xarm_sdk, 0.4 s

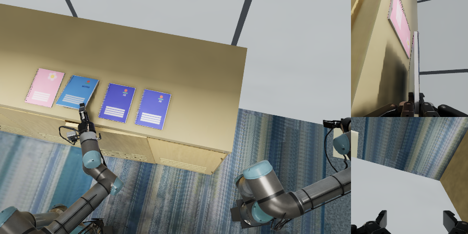R 369 -861 405, 48 0 -88, 4 100 2, 87. L 593 355 462, 96 18 -21, 23 -9 97, 9. Camera 6 -21 1753, 34 -5 -94, -14 -99 0
right.set_servo_cartesian([369.3, -860.8, 404.5, 178.5, 28.6, 177.2])
right.set_gripper_position(849)
left.set_servo_cartesian([593.0, 354.8, 461.7, 102.5, -7.1, 98.9])
left.set_gripper_position(84)

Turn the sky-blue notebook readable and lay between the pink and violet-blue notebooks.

right.set_servo_cartesian([369.3, -860.9, 404.5, 178.5, 28.6, 177.2])
right.set_gripper_position(850)
left.set_servo_cartesian([593.0, 355.0, 450.9, 105.4, -8.7, 98.6])
left.set_gripper_position(341)
